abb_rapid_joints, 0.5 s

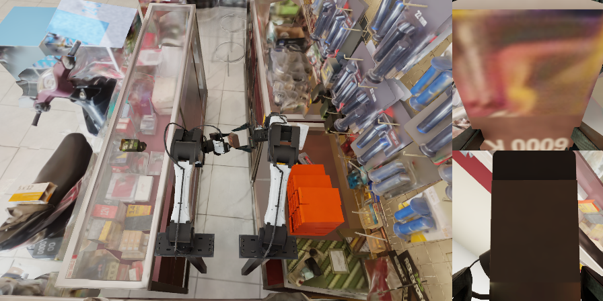R joints -6 150 109 -58 -70 33, 465 -37 173, 4 94 -34, -69 -22 -69, 81. L joints -1 153 70 66 62 58, 486 -10 131, 43 -89 -14, -70 -23 -68, 51. Camera -154 13 1119, 51 0 -86, 2 -100 2
T_ROB_R: MoveAbsJ [-5.7,150.2,108.8,-57.8,-69.8,33.1], vmax, fine, tool0;
T_ROB_R: g_MoveTo 81.4;
T_ROB_L: MoveAbsJ [-1.4,152.8,69.7,65.6,62.1,58.4], vmax, fine, tool0;
T_ROB_L: g_MoveTo 51.5;

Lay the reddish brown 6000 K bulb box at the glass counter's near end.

T_ROB_R: MoveAbsJ [-12.4,156.3,125.2,-83.4,-61.5,15.1], vmax, fine, tool0;
T_ROB_R: g_MoveTo 82.4;
T_ROB_L: MoveAbsJ [7.9,136.5,58.2,40.8,63.9,53.5], vmax, fine, tool0;
T_ROB_L: g_MoveTo 36.4;
